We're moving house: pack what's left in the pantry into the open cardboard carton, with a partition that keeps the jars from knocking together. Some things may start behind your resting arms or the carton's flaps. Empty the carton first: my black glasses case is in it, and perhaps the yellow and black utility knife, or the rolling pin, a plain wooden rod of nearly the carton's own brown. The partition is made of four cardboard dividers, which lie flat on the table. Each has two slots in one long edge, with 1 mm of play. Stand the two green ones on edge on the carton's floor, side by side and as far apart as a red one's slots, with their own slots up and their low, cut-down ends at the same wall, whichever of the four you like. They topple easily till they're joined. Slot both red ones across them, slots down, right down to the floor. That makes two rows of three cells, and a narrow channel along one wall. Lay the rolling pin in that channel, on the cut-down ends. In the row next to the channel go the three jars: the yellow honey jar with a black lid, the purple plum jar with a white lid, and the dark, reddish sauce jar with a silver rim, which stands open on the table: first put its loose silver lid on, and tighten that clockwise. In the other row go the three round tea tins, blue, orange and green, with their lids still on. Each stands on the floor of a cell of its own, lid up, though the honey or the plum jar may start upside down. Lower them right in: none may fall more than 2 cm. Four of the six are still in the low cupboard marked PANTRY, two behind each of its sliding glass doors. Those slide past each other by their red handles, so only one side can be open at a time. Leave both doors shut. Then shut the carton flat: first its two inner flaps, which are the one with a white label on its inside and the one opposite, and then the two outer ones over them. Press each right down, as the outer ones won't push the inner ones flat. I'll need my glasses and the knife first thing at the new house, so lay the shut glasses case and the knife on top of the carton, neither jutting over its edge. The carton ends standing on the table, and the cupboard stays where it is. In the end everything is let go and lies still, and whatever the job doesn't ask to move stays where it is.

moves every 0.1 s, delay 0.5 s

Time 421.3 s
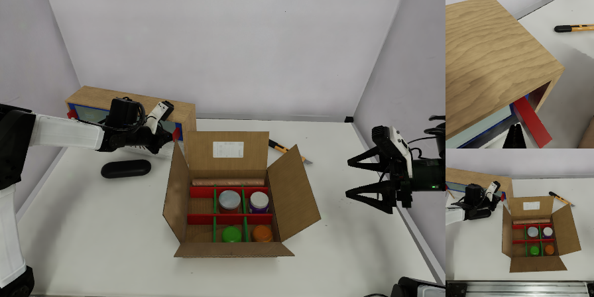C542 R564602342416543532465500406085 L465638415562552559570499428000

L504489494502502498500
L503490494502502499500
L503492496
L503495497
L503498498
L503500498
L503500498
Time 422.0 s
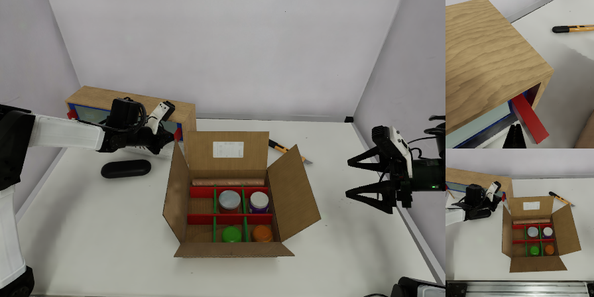C542 R564602342416543532465500406085 L465637414562551560570499428000

L503500498
L503500498
L503500498
L503500498
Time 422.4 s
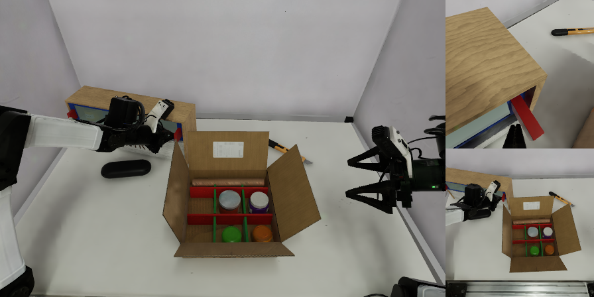C542 R564602342416543532465500406085 L465636413562550560570500428000

L503500498
L503500498
L503500498
L503500498
L498496491
L493493484501501499500
L488490475
L484487472502501500500
L477489479506500502500
L462494491510496506500
L451505507515493511540
L443511520518490513540
L438514530520489516540
